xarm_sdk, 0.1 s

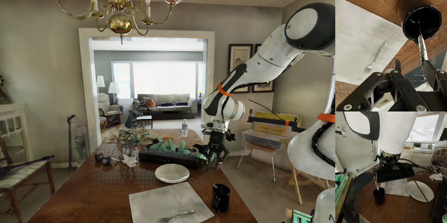R 401 -166 203, -5 41 -91, -99 7 8, 39. Camera 127 535 605, 61 -77 -18, -79 -62 0
arm.set_servo_cartesian([400.5, -165.9, 202.9, 174.9, 23.8, -96.0])
arm.set_gripper_position(378)

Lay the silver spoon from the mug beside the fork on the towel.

arm.set_servo_cartesian([375.4, -163.3, 215.2, 177.9, 32.3, -88.4])
arm.set_gripper_position(377)
